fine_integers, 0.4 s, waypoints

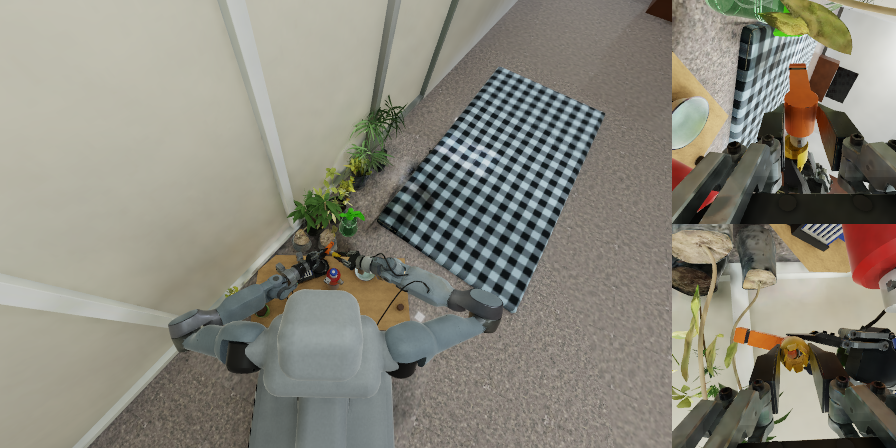R 411 -35 315, 36 79 -50, -89 45 7, 23. L 435 15 307, 66 -70 -28, 43 4 90, 24. Camera -4 -20 1557, 42 -1 -91, 2 -100 2
41071,-3516,31544,-10972,18801,7253,2338,43506,1528,30675,15893,9754,2867,2364

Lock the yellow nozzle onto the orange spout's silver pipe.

41763,-2403,31431,-10906,18776,7285,0,43444,1458,30696,15961,9672,2863,0
